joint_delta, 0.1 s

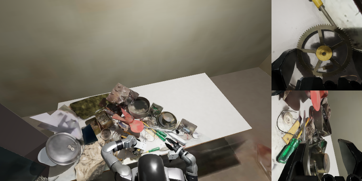R joints 16 -27 -29 -37 -10 -25 55, 219 -144 171, 72 63 -28, 44 -11 89, 41. L joints -68 52 -79 -14 -19 34 -56, 211 51 13, -17 -31 -94, -92 40 4, 76. Camera -84 57 1112, 63 1 -78, -1 -100 -2

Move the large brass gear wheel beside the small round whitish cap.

R500500500500500500500499 L503501499502497498497459
